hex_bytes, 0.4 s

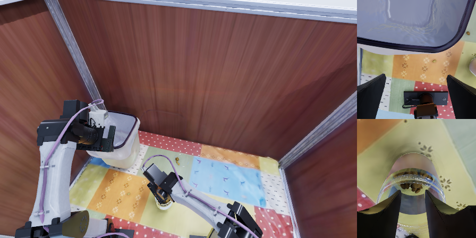R -51 785 222, -24 93 26, 74 0 67, 33. L -303 559 339, 5 87 49, 100 0 -9, 87. Camera 871, 2 74 67, 100 -3 0

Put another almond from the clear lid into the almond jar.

8DA82C5D98017F38419FA800800800800800800000
